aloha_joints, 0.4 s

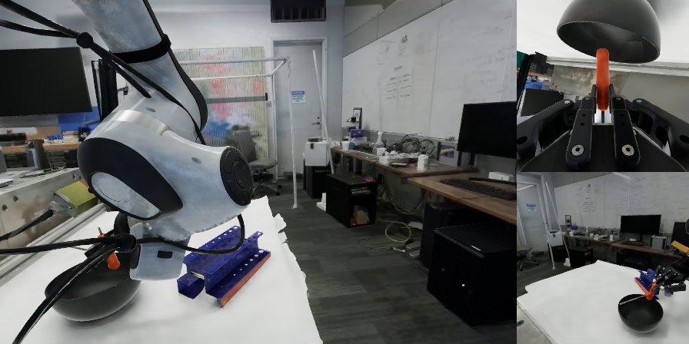R joints -11 4 2 -144 88 121 24, 512 106 145, 39 81 -44, -92 33 -20, 17. Camera 102 -216 362, 97 7 -22, 6 -100 -5
[-0.199, 0.061, 0.034, -2.510, 1.533, 2.107, 0.414, 0.20]

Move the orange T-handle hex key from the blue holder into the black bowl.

[-0.243, 0.223, 0.018, -2.532, 1.740, 1.940, 0.384, 0.00]
